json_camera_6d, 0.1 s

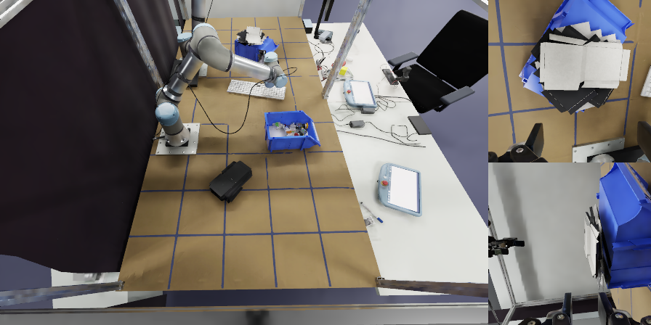R 112 -765 1358, -16 -86 48, -10 49 86, 28. L 62 -1209 1374, -8 71 70, 5 70 -71, 87. Camera 1018, -1 -49 -87
{"right": {"position": [0.112, -0.765, 1.358], "rotation": [0.983, -0.092, 0.162, -0.096, 0.493, 0.865], "gripper": 0.028}, "left": {"position": [0.062, -1.209, 1.374], "rotation": [0.996, 0.022, 0.089, 0.048, 0.701, -0.711], "gripper": 0.087}}

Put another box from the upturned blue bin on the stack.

{"right": {"position": [0.107, -0.834, 1.422], "rotation": [0.994, 0.056, 0.099, -0.113, 0.490, 0.864], "gripper": 0.028}, "left": {"position": [0.062, -1.209, 1.374], "rotation": [0.996, 0.022, 0.089, 0.048, 0.701, -0.711], "gripper": 0.087}}
